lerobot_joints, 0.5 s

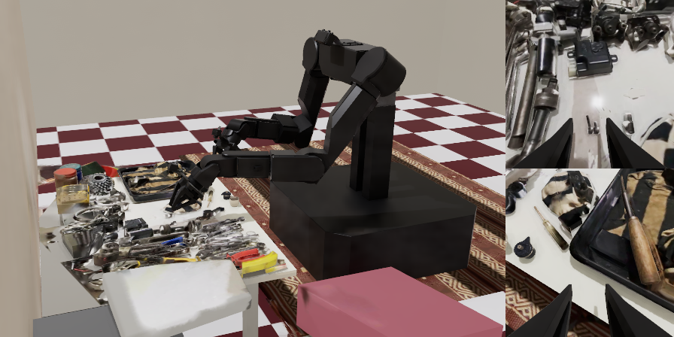R joints -4 21 8 -103 -27 18 59, 422 -189 79, 61 36 -70, 50 -86 0, 34. L joints 38 4 -18 54 7 15 -45, 650 89 69, 73 -2 -68, -3 -100 0, 33. Camera 994 1746 803, -32 -88 -34, -94 34 0
{"right_j1.pos": -3.7, "right_j2.pos": 21.3, "right_j3.pos": 7.7, "right_j4.pos": -103.0, "right_j5.pos": -26.8, "right_j6.pos": 17.9, "right_j7.pos": 58.5, "right_grip.pos": 34, "left_j1.pos": 37.6, "left_j2.pos": 4.5, "left_j3.pos": -17.6, "left_j4.pos": 54.2, "left_j5.pos": 6.6, "left_j6.pos": 15.1, "left_j7.pos": -44.8, "left_grip.pos": 33}

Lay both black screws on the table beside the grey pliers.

{"right_j1.pos": -3.7, "right_j2.pos": 21.3, "right_j3.pos": 7.7, "right_j4.pos": -103.0, "right_j5.pos": -26.8, "right_j6.pos": 17.9, "right_j7.pos": 58.5, "right_grip.pos": 34, "left_j1.pos": 38.2, "left_j2.pos": 5.6, "left_j3.pos": -19.8, "left_j4.pos": 48.1, "left_j5.pos": 9.0, "left_j6.pos": 20.1, "left_j7.pos": -39.8, "left_grip.pos": 33}
